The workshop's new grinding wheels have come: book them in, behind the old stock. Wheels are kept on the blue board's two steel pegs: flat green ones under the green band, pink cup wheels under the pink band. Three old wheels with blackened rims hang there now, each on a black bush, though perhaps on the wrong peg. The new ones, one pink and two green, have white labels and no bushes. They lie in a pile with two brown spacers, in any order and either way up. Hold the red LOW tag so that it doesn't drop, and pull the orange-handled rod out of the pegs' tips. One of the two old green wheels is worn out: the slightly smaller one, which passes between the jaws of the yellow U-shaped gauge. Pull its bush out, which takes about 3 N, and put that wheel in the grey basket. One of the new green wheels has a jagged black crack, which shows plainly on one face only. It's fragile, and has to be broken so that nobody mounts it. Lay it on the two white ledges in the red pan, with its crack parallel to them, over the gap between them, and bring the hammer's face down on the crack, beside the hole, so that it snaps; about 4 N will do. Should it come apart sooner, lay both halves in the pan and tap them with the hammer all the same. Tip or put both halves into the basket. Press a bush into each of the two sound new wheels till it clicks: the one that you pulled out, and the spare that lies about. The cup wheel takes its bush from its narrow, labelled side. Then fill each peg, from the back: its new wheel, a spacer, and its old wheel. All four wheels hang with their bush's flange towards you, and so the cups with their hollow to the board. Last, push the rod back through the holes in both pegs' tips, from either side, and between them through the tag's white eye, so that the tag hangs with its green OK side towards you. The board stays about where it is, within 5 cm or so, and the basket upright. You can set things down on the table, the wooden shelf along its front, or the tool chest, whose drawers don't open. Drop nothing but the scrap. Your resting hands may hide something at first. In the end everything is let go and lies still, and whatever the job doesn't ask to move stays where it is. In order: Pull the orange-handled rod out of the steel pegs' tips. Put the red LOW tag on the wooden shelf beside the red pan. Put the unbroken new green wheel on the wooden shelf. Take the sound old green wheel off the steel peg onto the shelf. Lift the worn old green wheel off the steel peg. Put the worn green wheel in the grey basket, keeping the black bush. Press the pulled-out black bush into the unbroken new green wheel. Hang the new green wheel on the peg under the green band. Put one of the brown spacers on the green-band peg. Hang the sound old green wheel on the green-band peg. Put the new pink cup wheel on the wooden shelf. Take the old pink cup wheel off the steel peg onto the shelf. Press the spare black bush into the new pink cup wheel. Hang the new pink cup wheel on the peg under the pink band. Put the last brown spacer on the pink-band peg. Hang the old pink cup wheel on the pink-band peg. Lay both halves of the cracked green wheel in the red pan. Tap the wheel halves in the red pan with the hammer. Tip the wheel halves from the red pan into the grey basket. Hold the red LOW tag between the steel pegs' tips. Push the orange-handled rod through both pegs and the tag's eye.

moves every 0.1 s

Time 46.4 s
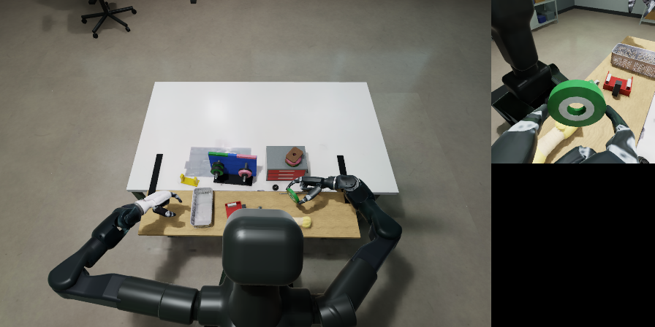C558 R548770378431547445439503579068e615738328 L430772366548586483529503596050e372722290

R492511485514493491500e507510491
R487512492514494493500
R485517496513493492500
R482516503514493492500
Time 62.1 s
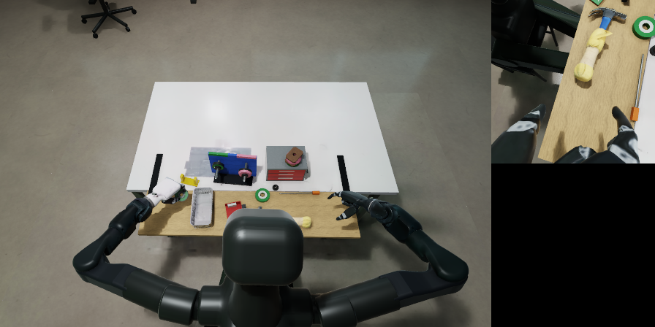C558 R585771364454587485474502597079e639713292 L429788388524596516552473581029e378737304

L495522500486490492490
L495523500485490492490
L495522500486491492490
L496520500488492493490
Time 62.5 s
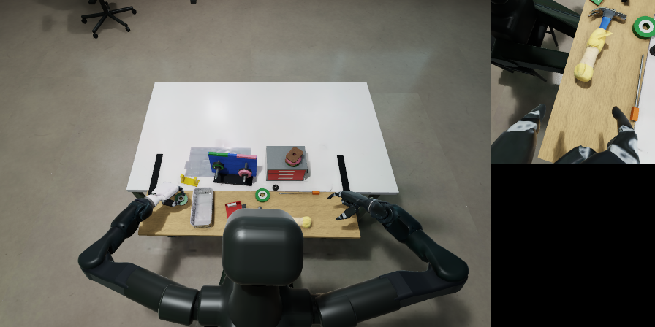C558 R585771364454587485474502597079e639713292 L427797388532595500539487591029e380741306

L497515500491494494490
L498511501493495495490
L498509501494495496490
L499508500495496497490
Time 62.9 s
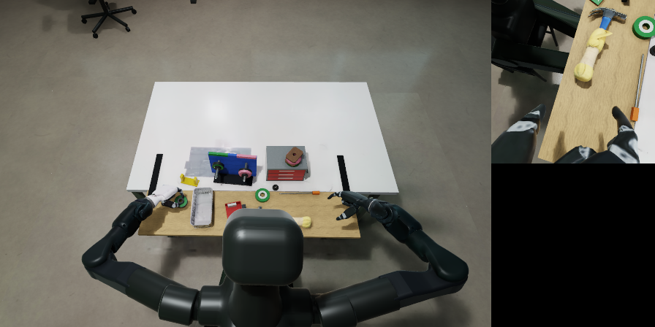C558 R585771364454587485474502597079e639713292 L425801388537593493533494594029e381743307

L499508500495496497490
L499507500495497497490
L499507500495497497490
L499506501496496496490
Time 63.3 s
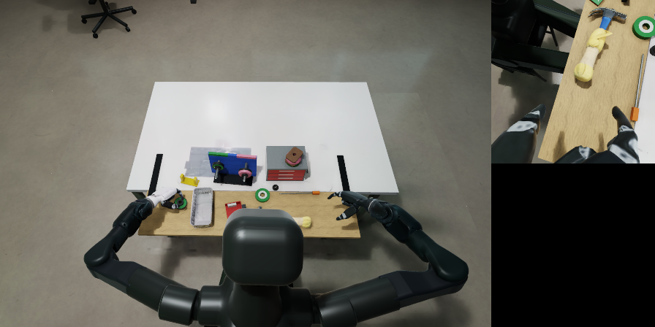C558 R585771364454587485474502597079e639713292 L424804387540591488529500596029e382744308

L500504501497497497490
L501502501
hold
hold
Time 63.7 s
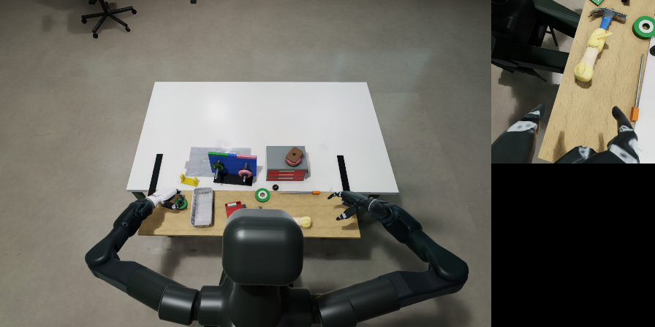C558 R585771364454587485474502597079e639713292 L424805387541590487528501596029e382745308

hold
hold
L501503500
L501507500
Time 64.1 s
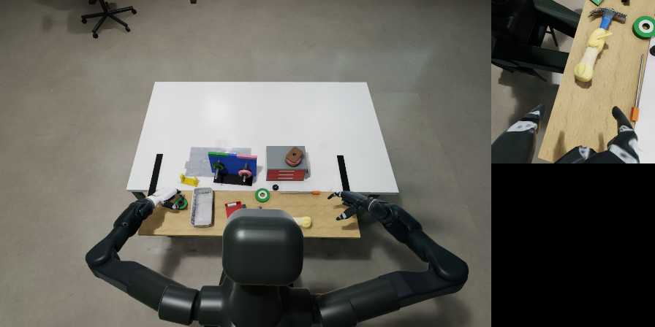C558 R585771364454587485474502597079e639713292 L425806388542590487527501596029e382745309

L501509500
L501509500
L501509500
L501507500
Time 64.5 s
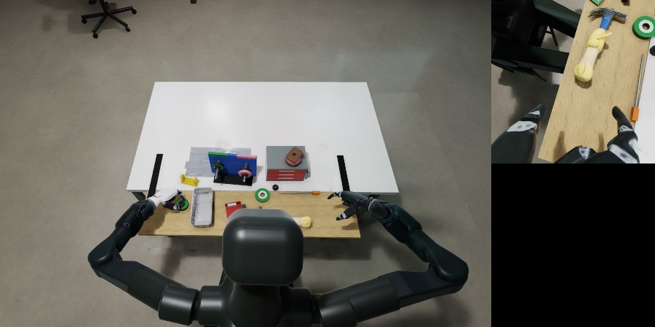C558 R585771364454587485474502597079e639713292 L425808388543590487526501596029e383747309

L501507500501501501490
L501507500
L501506500
L501504499500501500520
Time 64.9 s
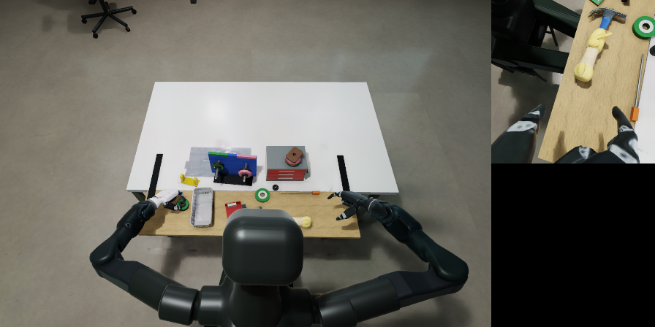C558 R585771364454587485474502597079e639713292 L425810388542590488527500596029e384749310

L500503499500501500520
L500503499500500501515
L500503499499500501505
L499503498
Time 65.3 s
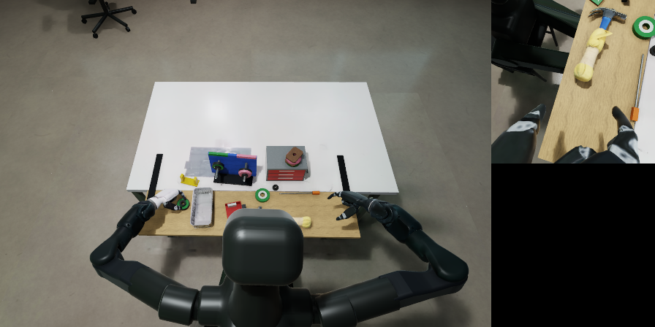C558 R585771364454587485474502597079e639713292 L426810388542590488527500596036e384749310

L500503498
L500503498
L500502499
L500502498
L500502499
L500502499
L500502499
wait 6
L500497499
L500492499
L500482500501500501500
L500473501503501501500
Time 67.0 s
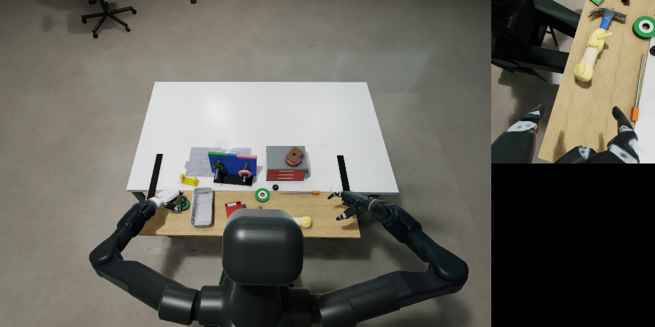C558 R585771364454587485474502597079e639713292 L426809387540590486528503596037e383747309

L504466505508504502500
L504462510513506504500
L507462512517508505500
L509463512518509506500
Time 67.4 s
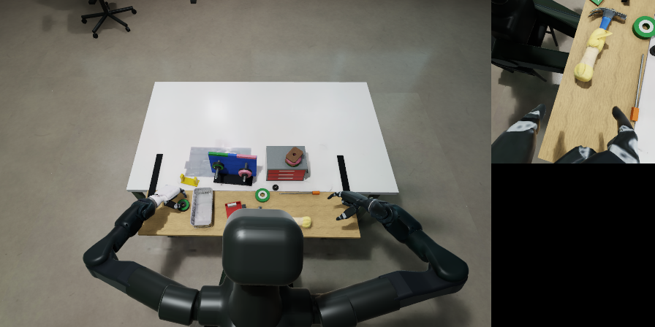C558 R585771364454587485474502597079e639713292 L428801388532595495537493592037e381743308

L511464511518509506500
L511463511519510506500
L513466513519510506500
L515470514518510506500
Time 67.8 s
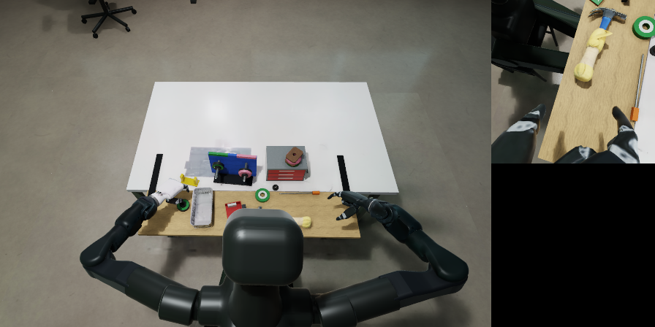C558 R585771364454587485474502597079e639713292 L431793391521597513551478583037e380741308

L519474515518510505500
L521476516518510505500
L524478516517510505505
L525478516517510505505
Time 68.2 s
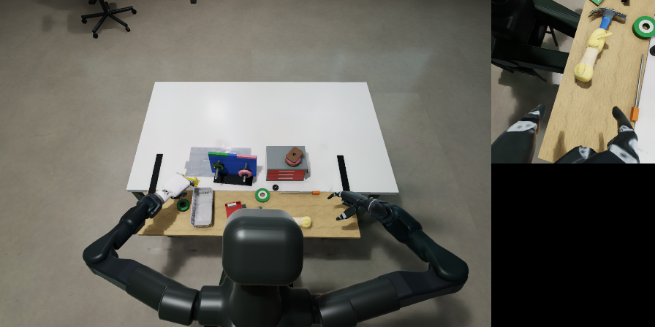C558 R585771364454587485474502597079e639713292 L437788396514594532565467569038e382742311

L525478517518511505500
L524479517517511505500
L524479516517510505500
L523479516517510505500
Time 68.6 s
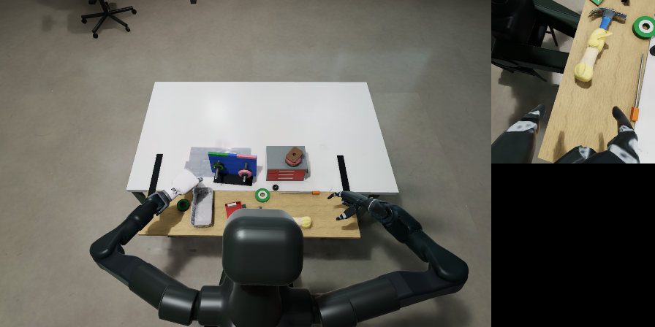C558 R585771364454587485474502597079e639713292 L446784401510586550578461550039e385744315

L523479516517510505500
L522479516517510506500
L522479516517510505505
L522479517517510505505
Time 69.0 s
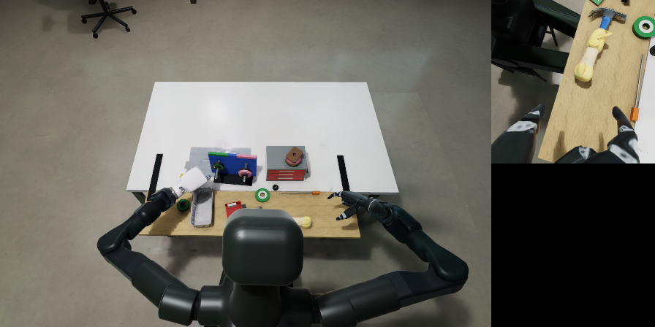C558 R585771364454587485474502597080e639713292 L453781405510575565587461532040e389746320

L521484516516510506500
L520487514516510506500e512498517
L517495512516510505500
L513501511515509505500
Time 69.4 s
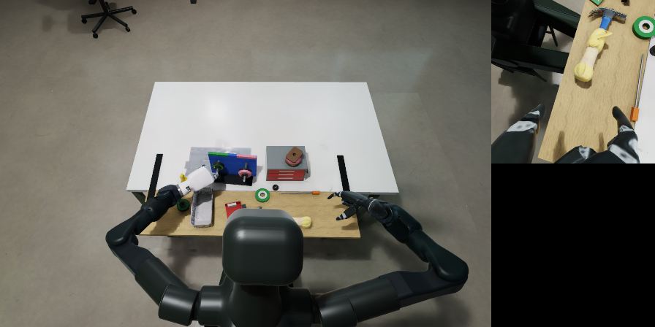C558 R585771364454587485474502597080e639713292 L461780411513559580594467509041e394747326

L509502508510506503500
L507500506507505501500
L506498506508504501500
L505497506507504501500
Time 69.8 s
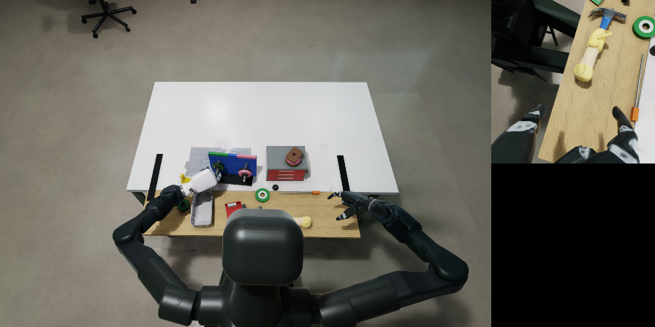C558 R585771364454587485474502597080e639713292 L463784412515552584596471500041e397750328

L505497504506504501500
L503496504505503501500
L504496505506503500500
L505496505506503500500
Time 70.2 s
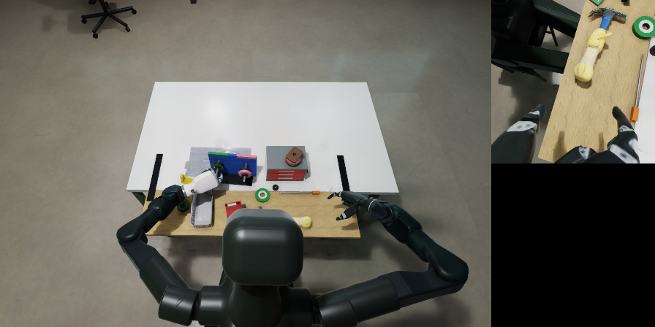C558 R585771364454587485474502597080e639713292 L465787413518546587597475493041e400752329

L503495504504502500500
L502493502502501499500
L500490502
L500490502
L501490502
L501490502
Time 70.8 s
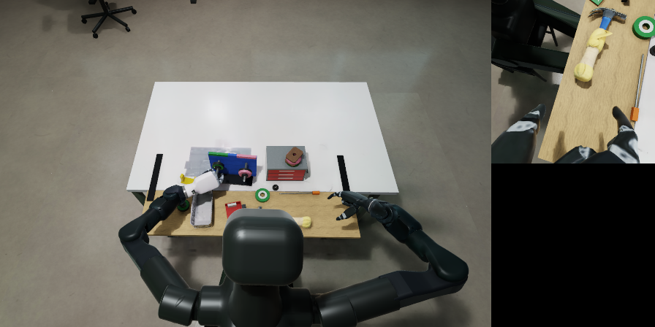C558 R585771364454587485474502597080e639713292 L465787414518545587597476492041e401753330

L500492501
L500495501
L500497501
hold
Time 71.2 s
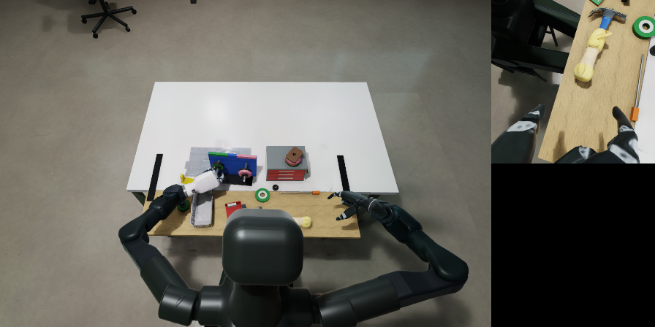C558 R585771364454587485474502597080e639713292 L466786414519544588597475491041e401752330

hold
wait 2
L500500502
L500499505
L501499509500500500495
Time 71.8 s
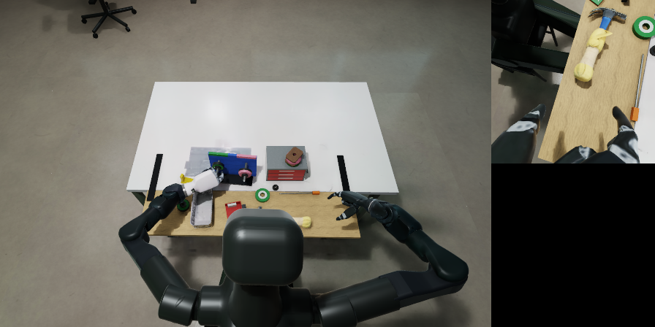C558 R585771364454587485474502597080e639713292 L465786415519544588597475491041e401752331

L502500510500501500495
L502500508
L502501508
L501501508
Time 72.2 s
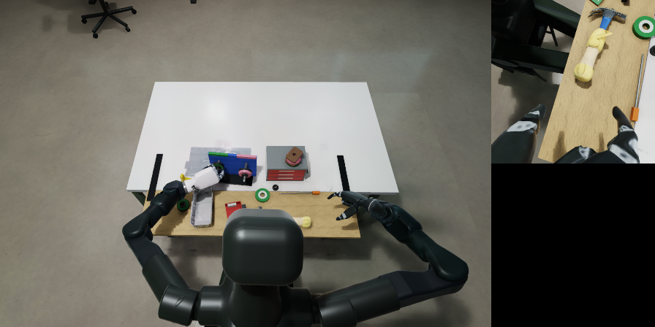C558 R585771364454587485474502597080e639713292 L466785419520543588596475490041e404752333

L502501508
L501501505
L501501503
L501501503
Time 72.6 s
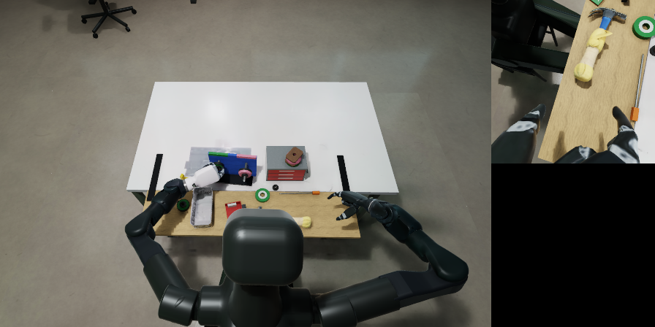C558 R585771364454587485474502597080e639713292 L466785421520543588596475490041e406752335

L501501503500500500489
L501501502500500500489
L501501500500500500468
L499502501499499500473
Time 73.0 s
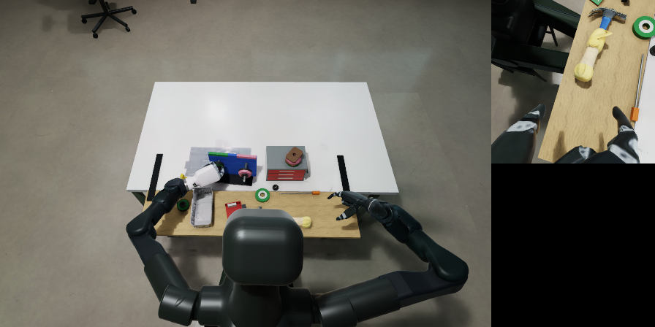C558 R585771364454587485474502597080e639713292 L467785421521543588596475490029e406752335

L499502500499499500477
L499502500500500500477
L499502500500500500477
hold
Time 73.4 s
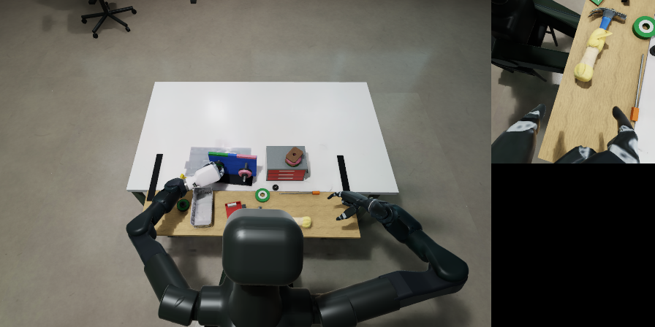C558 R585771364454587485474502597080e639713293 L467785421521543588596474490029e406752335

hold
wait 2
R491499501498500504500 L499500497
R483499503496500507500 L499499494
R472499505495500511500 L499500487
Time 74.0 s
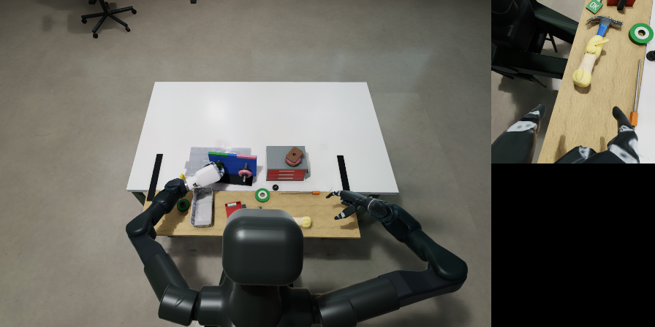C558 R582770365447584484475503597080e638714294 L467785420520543588596474491029e405752334

R463500505494499514500 L500500480
R469501504495498511500 L500501481
R469502504494499511500 L500501478
R464501505493500514500 L500501473
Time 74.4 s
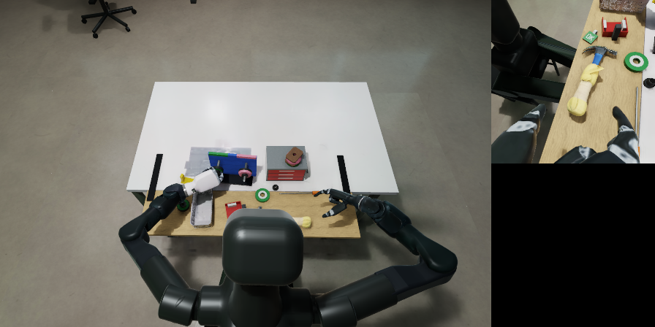C558 R570768367434572477474506596080e636718300 L466785413520543588596474491029e400752330

R470502504495499511500 L500501476
R469503504495499511496 L500501475
R464501506494500513500 L499501473
R470501505495500511500 L500501476
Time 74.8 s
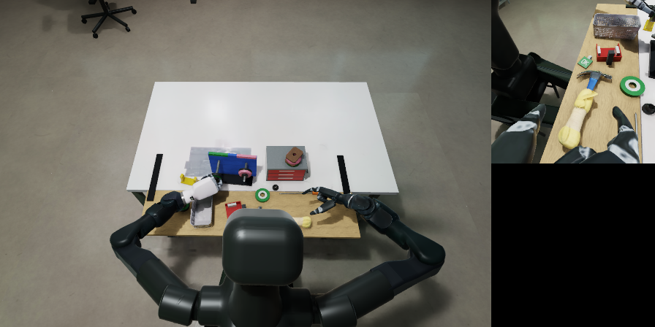C558 R559768369423558473473508596080e634724306 L465785405520543588596474491029e395752324

R467502503494499512500 L501500480497501497490
R464501505493499514500 L502498482495501495490
R470501504495499511500e488525513 L501497486496501495490e495506489
R467502503495499512500e486528513 L501495491494501492490e497506492
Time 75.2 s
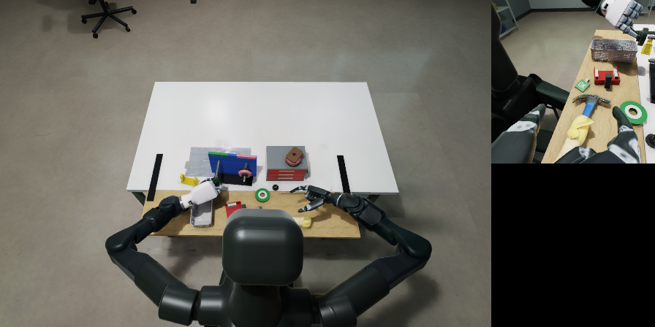C558 R549767371416545470471509595080e630731312 L465784399523546586595469491029e392752321

R463502503493500514500 L503493493491501488490
R470505502493500511500 L504494495493502491490
R467503502494499512500 L504493496493502491490
R463500504493499514500 L504491496491502488490
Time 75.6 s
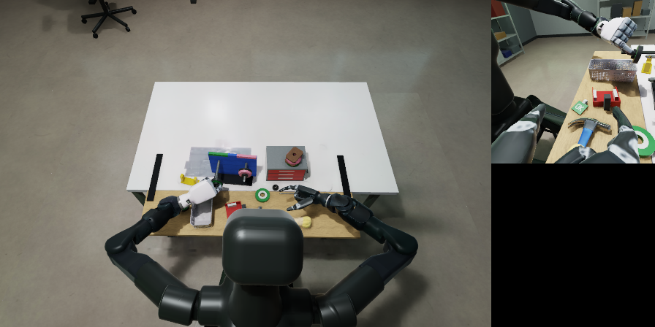C558 R538767373410529467469512594080e625739316 L466782397531553579590456495029e392753320

R469501504495500511500 L503492497494501490490
R466502502494499512500 L503493497493501490490
R463500503493499514500 L504493495491502488490
R468501503495500512500 L503494497493501490490
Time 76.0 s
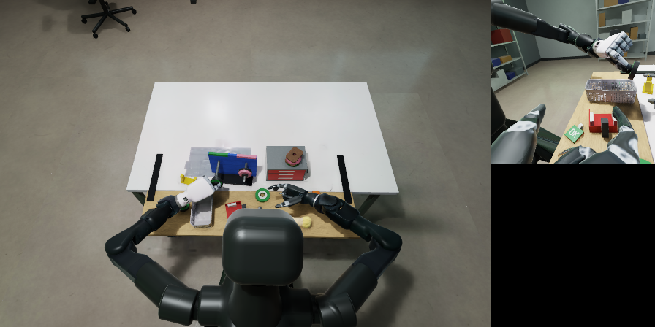C558 R525767376406509466467514593080e617749322 L467779396540557572582442500029e392753319

R465501502494499512495e474530508 L504494497493501490490
R462500503493499514495 L506492495491502488490
R468501502494500512500 L505493496493502490490
R465503499493499512500 L505494496493502490490
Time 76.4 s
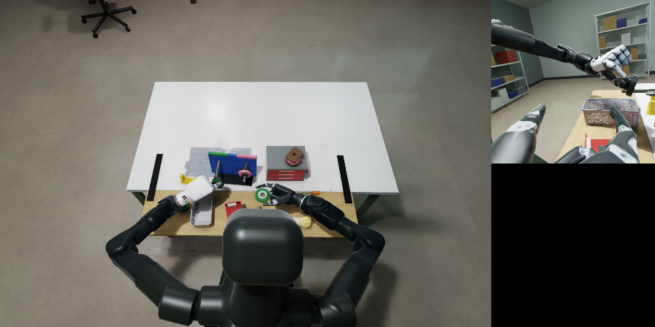C558 R514766378406491466465515592076e607759325 L468776395549559564573432507029e392754319

R462500502493499515500 L505493495491501487490
R468500502494499512500 L505494495492501490490e500497502
R471501499495498510500 L507495494492502489490e500496503
R474499500496499510500 L508495492490503487490
